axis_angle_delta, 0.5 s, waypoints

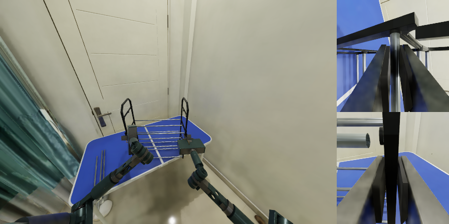R 622 -122 254, 99 10 -13, 10 -100 -2, 9. L 591 263 287, 77 46 -44, 49 2 87, 7. Base. Camera 99 -1 730, 88 0 -47, 0 -100 0

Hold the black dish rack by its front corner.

right position: 0.3 0.0 0.2; rotation: -0.87 -0.04 -0.49 1.3; gripper: 0.4
left position: 0.0 0.0 0.0; rotation: -0.18 0.00 0.98 1.3; gripper: 0.0
base: 0.0 0.0 0.0
